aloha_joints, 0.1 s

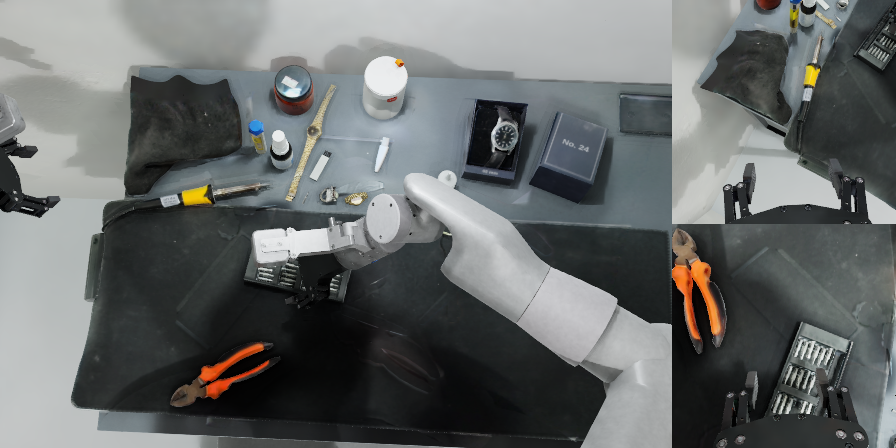R joints 62 30 -78 -90 25 33 57, 367 61 62, -15 58 -80, 97 24 0, 55. L joints -98 76 100 -76 -42 22 -71, 460 393 202, 29 -50 -82, -87 -50 0, 70. Camera 142 -10 1208, 26 1 -97, 4 -100 0
[-1.716, 1.328, 1.740, -1.334, -0.735, 0.389, -1.243, 0.99, 1.085, 0.516, -1.363, -1.577, 0.433, 0.570, 0.990, 0.78]

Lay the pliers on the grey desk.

[-1.716, 1.328, 1.740, -1.334, -0.735, 0.389, -1.243, 1.00, 1.090, 0.479, -1.394, -1.629, 0.413, 0.603, 0.990, 0.88]
